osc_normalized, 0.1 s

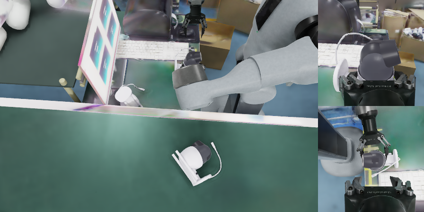R 281 -180 198, -9 15 -98, 99 -5 -10, 71. L 274 -138 45, 8 -88 -46, -99 -10 2, 87. Camera 399 600 947, 3 -46 -89, -100 -7 0

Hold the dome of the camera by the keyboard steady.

[-0.022, 0.069, -0.030, -0.030, 0.013, 0.011, -0.37, 0.000, 0.000, 0.000, 0.000, 0.000, 0.000, -0.37]
